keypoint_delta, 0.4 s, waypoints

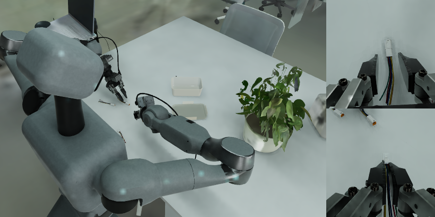R -116 938 881, -27 67 68, 93 1 37, 8. L -209 968 1012, 47 82 -32, -58 1 -81, 25. Camera 999, 0 72 70, 100 0 0

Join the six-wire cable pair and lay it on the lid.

R500500500507500503492500497 L509521492495501495501501502
